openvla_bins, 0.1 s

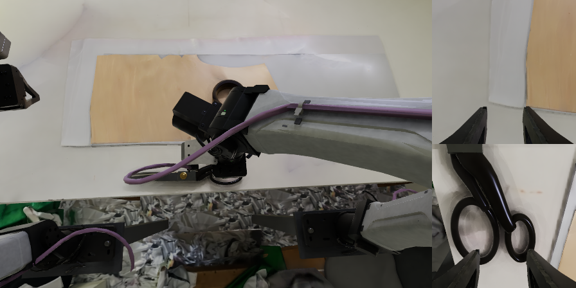R 24 41 516, -2 30 95, -6 -95 30, 38. L -375 -90 424, -8 -5 100, 99 -15 8, 27. Camera 555, 2 -30 -96

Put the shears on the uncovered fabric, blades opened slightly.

128 130 132 128 128 128 103 128 128 128 128 128 128 80
